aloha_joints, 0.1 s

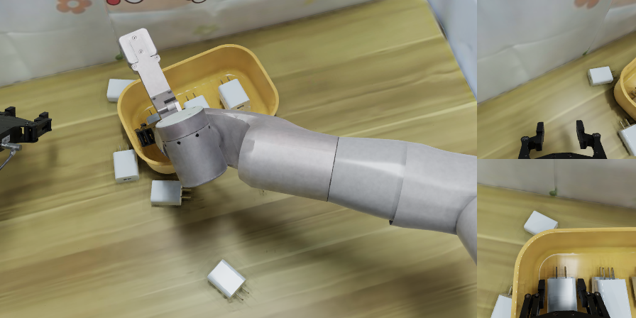R joints 57 6 -77 -71 99 27 -59, 552 42 44, 60 12 -79, 19 -98 0, 44. L joints -31 39 23 -88 -35 60 -15, 582 233 107, 63 -30 -72, -44 -90 0, 45. Camera 119 36 842, 39 -11 -92, -28 -96 0
[-0.541, 0.674, 0.399, -1.537, -0.609, 1.042, -0.257, 0.64, 0.991, 0.112, -1.346, -1.239, 1.735, 0.478, -1.028, 0.63]

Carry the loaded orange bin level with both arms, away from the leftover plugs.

[-0.544, 0.642, 0.391, -1.545, -0.614, 1.076, -0.224, 0.65, 0.998, 0.119, -1.335, -1.260, 1.750, 0.487, -1.051, 0.73]
